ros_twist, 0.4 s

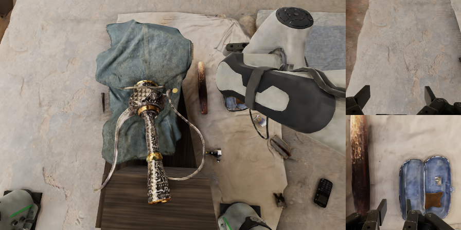R 545 -406 97, -1 0 -100, 10 -99 0, 35. L 345 528 381, 46 -1 -89, 0 -100 1, 88. Camera 297 -196 685, 20 3 -98, 5 -100 -2

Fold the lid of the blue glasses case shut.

right_twist: {linear: {x: 0.002, y: 0.000, z: -0.001}, angular: {x: 0.00, y: 0.00, z: 0.00}}
right_gripper: {position: 0.035}
left_twist: {linear: {x: 0.000, y: 0.000, z: 0.000}, angular: {x: 0.00, y: 0.00, z: 0.00}}
left_gripper: {position: 0.088}
